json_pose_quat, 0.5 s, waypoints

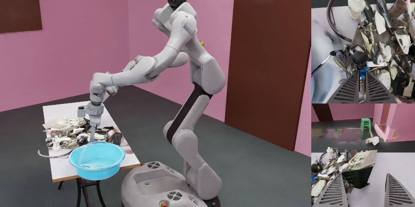R 450 -226 174, 79 0 -62, 0 -100 0, 119. L 521 50 55, 11 -22 -97, -24 -95 19, 14. Base. Camera 765 1805 903, -32 -88 -34, -94 34 0
{"right": {"position": [0.450, -0.226, 0.174], "rotation": [0.001, 0.899, 0.002, 0.439], "gripper": 0.119}, "left": {"position": [0.521, 0.050, 0.055], "rotation": [0.103, 0.986, -0.114, 0.067], "gripper": 0.014}, "base": [0.000, 0.000, 0.000]}

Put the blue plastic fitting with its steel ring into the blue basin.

{"right": {"rotation": [0.000, 0.899, 0.001, 0.438]}, "left": {"position": [0.512, 0.064, 0.111], "rotation": [0.115, 0.982, -0.129, 0.080], "gripper": 0.000}}
